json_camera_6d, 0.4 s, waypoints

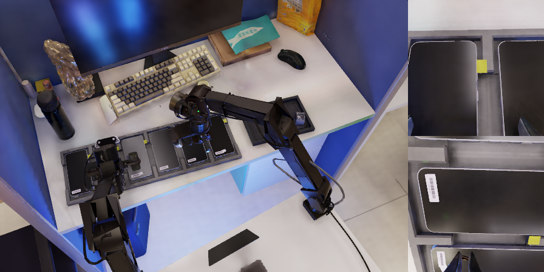R -11 15 1321, 2 50 86, -31 -82 48, 7. L -300 86 1312, -20 -20 96, 96 -23 15, 86. Camera 1209, -1 -52 -86
{"right": {"position": [-0.011, 0.015, 1.321], "rotation": [-0.949, 0.281, -0.140, -0.313, -0.818, 0.483], "gripper": 0.007}, "left": {"position": [-0.300, 0.086, 1.312], "rotation": [-0.193, -0.952, -0.238, 0.961, -0.233, 0.150], "gripper": 0.086}}

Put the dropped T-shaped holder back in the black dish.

{"right": {"position": [0.071, -0.023, 1.341], "rotation": [-0.977, -0.185, 0.110, 0.215, -0.847, 0.486], "gripper": 0.000}, "left": {"position": [-0.241, 0.062, 1.316], "rotation": [-0.203, -0.941, -0.272, 0.957, -0.249, 0.149], "gripper": 0.086}}
